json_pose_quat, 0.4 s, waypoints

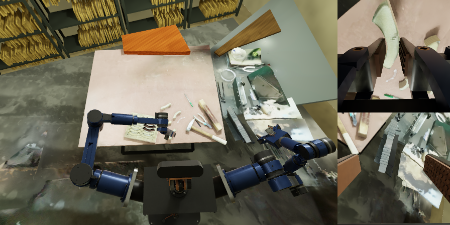R 244 -505 348, 59 -1 -81, 49 -80 36, 74. L 362 9 62, 29 -18 -94, 49 87 -2, 17. Camera -123 43 1332, 46 -1 -89, -4 -100 0
{"right": {"position": [0.244, -0.505, 0.348], "rotation": [0.102, 0.902, 0.304, 0.290], "gripper": 0.074}, "left": {"position": [0.362, 0.009, 0.062], "rotation": [0.164, 0.251, 0.953, -0.052], "gripper": 0.017}}

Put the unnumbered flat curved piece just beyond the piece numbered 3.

{"left": {"position": [0.516, -0.008, 0.068], "rotation": [0.153, 0.306, 0.938, -0.051], "gripper": 0.000}}
